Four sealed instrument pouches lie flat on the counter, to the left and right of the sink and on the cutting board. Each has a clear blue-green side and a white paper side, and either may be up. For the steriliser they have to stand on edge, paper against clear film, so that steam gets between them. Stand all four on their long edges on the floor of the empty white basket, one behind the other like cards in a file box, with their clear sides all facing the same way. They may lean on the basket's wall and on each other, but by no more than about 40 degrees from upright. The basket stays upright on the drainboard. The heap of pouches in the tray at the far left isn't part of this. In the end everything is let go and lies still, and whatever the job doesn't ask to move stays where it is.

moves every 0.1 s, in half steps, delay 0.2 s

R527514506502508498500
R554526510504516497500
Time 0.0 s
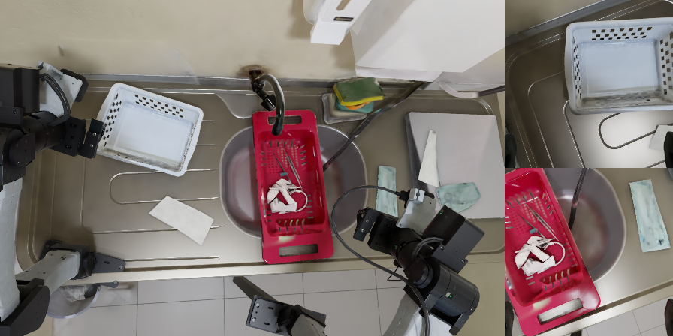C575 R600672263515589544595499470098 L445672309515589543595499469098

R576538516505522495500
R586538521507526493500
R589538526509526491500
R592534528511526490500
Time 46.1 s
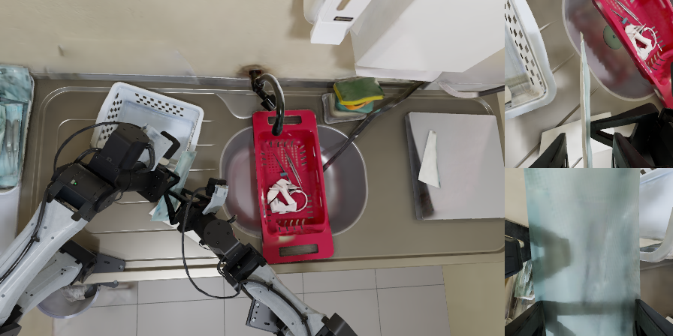C575 R491709282437534570559580514057 L490698288558580516573458446031

L509522517500492502500
L508522515500494502500
L508524515501494504500
L506518513499494504500
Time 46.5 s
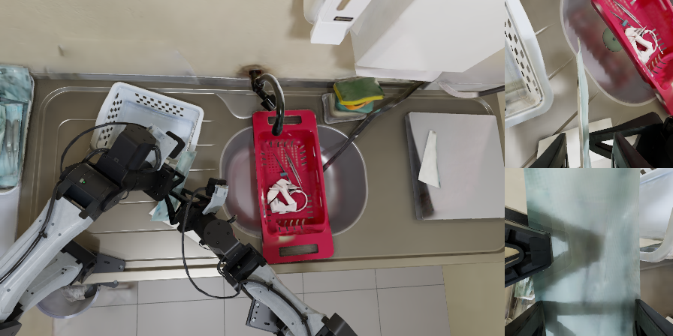C575 R491710282437534570559580514057 L492701289559579517573458446031

L502514512499494504469
L498510511498494502469
L498508511500494502488
L499506506498494500500
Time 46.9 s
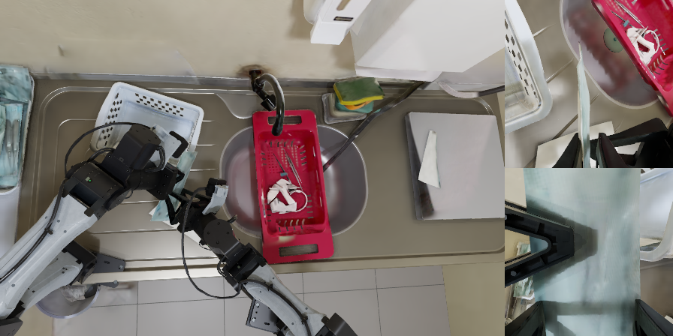C575 R491710282437534570559579514057 L493702290558580517573458446008

L499506506498494500500
L499506506498494500500
L499506506498494500497
L499504506
L499504506
L499502506
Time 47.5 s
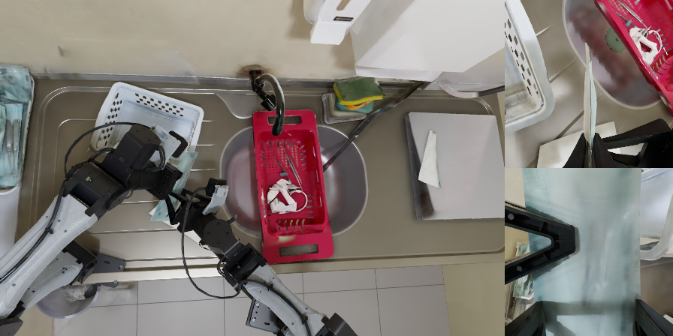C575 R491710282437535570559579514057 L493703290558580517573459446004

L501502506
L501502506
L501502506
R500496500 L499500506
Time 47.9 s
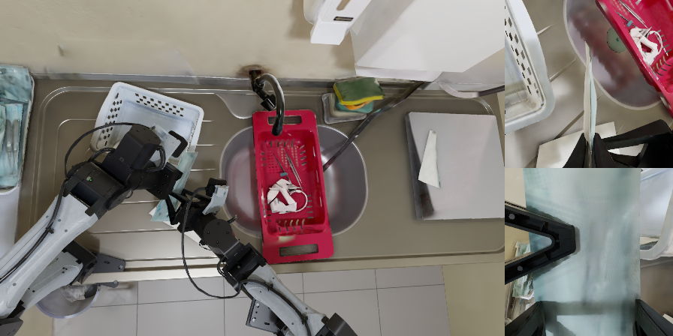C575 R492710282437535570559579513057 L493703290558580517574458447004

R498496500 L501500504
R500494500502498502525 L501500504
R502494500502498502525 L501500504
R520488485503492493515 L477492522505510507497
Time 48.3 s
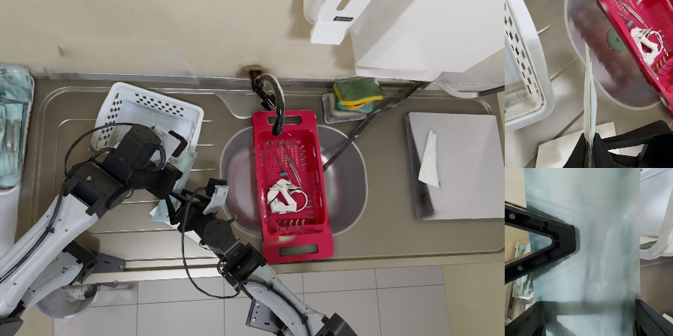C575 R492710282437535570559579513062 L493703290557580517574458448004

R538484470504486485500 L455484537508520513497
R541488467501486484500 L453480536508522513497
R541514467500480472500 L468468525513534516497
R535552466493472459500 L483468507513546520497
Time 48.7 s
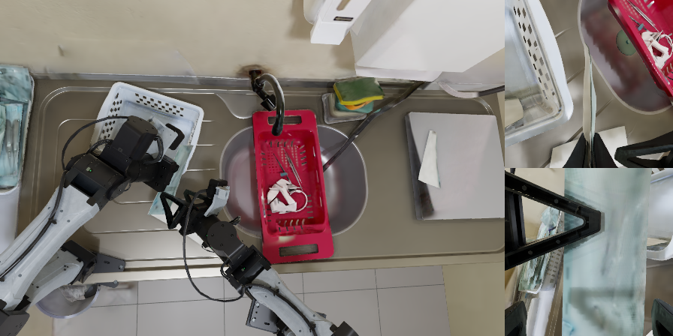C575 R493702280434531568558579521081 L488703298553582520577463448004

R529568467490466449500 L487470506514552524497
R525558468492464449500 L481476509517552528497
R517542469496462452517 L475486506517552530497
R515538469499460454517 L473490506517552532497
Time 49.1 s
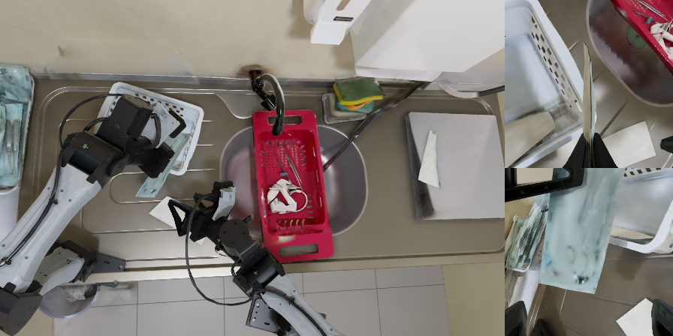C575 R497706277432542561567569528081 L488699302550585517569473433004

R517542469499460454509 L473496508516552534497
R519544469498460452500 L473498510516550534497
R519548469496462452500 L473504508516550534497
R522554470494462450500 L473506506516550534497
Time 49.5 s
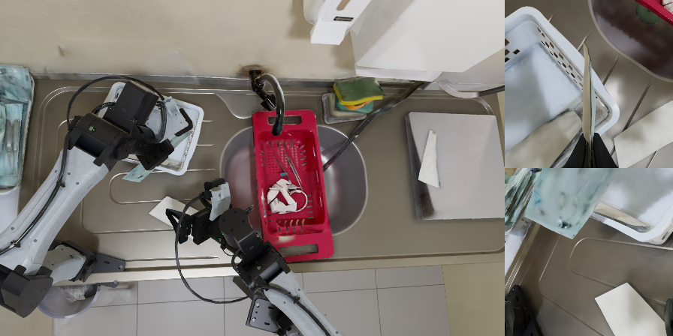C575 R497706275431553550573553543097 L486699306541590515555489418004

R524560470492462449500 L477508506517552532497
R526560470492462449500 L479510509517552532497
R527556467492462449500 L480514511517552532497
R527554465492462451500 L482514511517552534497
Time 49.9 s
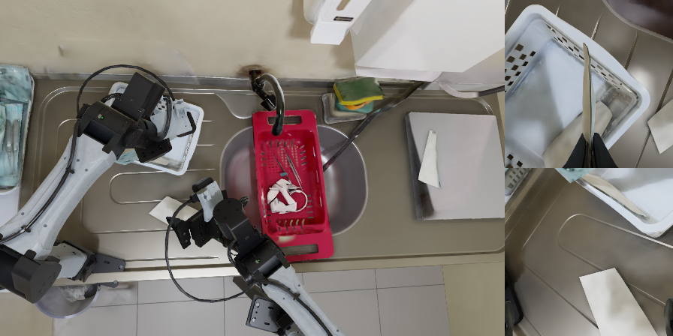C575 R497708273435565540573536558097 L483701310530594516538503408004

R529554465494462450500 L483516511517554534497
R531554465494464448500 L486518514517554532497
R529552465494466448500 L488518516517550530497
R527548467492470453500 L488520514515546528497
